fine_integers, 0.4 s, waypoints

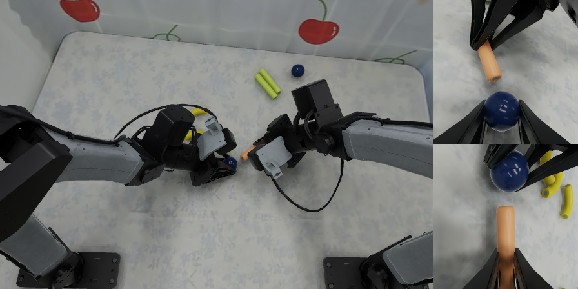R 276 -88 34, 17 61 -78, 66 51 55, 16. L 229 -13 32, 8 -81 -59, -93 -27 25, 34. Camera -11 2 696, 40 2 -92, 2 -100 -1
27598,-8833,3381,-11200,-26581,-10180,1619,22935,-1253,3233,19230,-12659,7390,3419

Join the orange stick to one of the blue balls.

26937,-8137,3373,-10749,-26660,-10123,0,22343,-1666,3225,19089,-12816,7303,0
